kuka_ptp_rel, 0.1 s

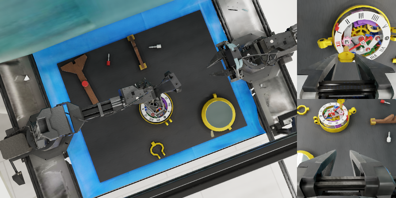R joints 5 -66 69 -6 32 7, -2 -248 202, -1 82 -58, 100 1 0, 22. L joints -3 23 -6 0 72 -15, -18 6 115, 0 -1 -100, -98 -21 0, 29. Camera -108 43 1361, 7 -2 -100, -35 -94 0

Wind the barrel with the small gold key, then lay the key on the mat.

L: PTP_REL {A1 -3.01, A2 -1.69, A3 2.78, A4 3.72, A5 1.27, A6 -8.58}
L: GRIP(0.0)
